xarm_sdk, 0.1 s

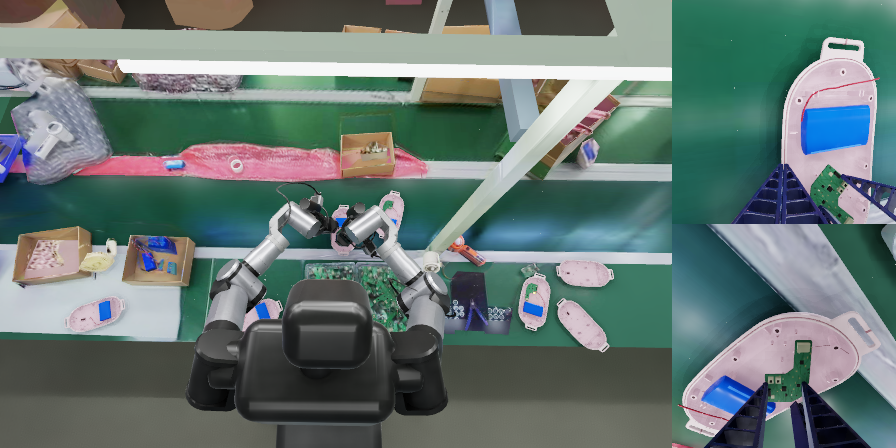R 453 -66 34, 16 18 -97, -74 67 0, 30. L 479 -19 23, 26 -33 -91, -1 -94 34, 3. Camera 5 -35 1334, 36 0 -93, 1 -100 1
right.set_servo_cartesian([453.0, -65.8, 34.0, 179.8, 13.8, -132.5])
right.set_gripper_position(250)
left.set_servo_cartesian([479.1, -18.7, 23.2, 159.2, -14.1, 4.9])
left.set_gripper_position(26)

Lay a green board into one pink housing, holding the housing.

right.set_servo_cartesian([453.1, -63.8, 27.4, 179.9, 13.8, -132.2])
right.set_gripper_position(212)
left.set_servo_cartesian([480.7, -16.2, 23.1, 159.6, -14.4, 4.7])
left.set_gripper_position(0)
